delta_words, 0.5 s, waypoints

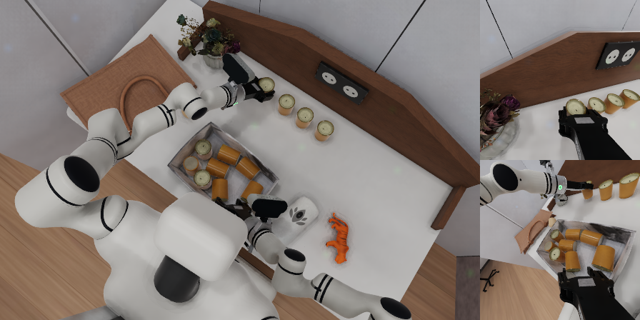R -40 1039 168, -43 72 55, 86 51 0, 61. L 72 1043 536, 61 64 47, 62 -2 -78, 51. Camera 1118, -1 96 27, 100 1 0

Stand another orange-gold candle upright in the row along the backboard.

R right 0 open 1 L down 5 tipaway 0 close 14
